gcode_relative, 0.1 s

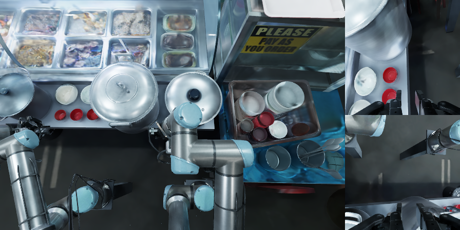R 268 -86 454, 0 31 -95, -1 95 31, 26. L 330 486 325, 28 -35 -89, -95 3 -31, 26. Camera 112 -132 1242, 30 -1 -95, -1 -100 0

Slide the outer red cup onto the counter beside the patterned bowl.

M2
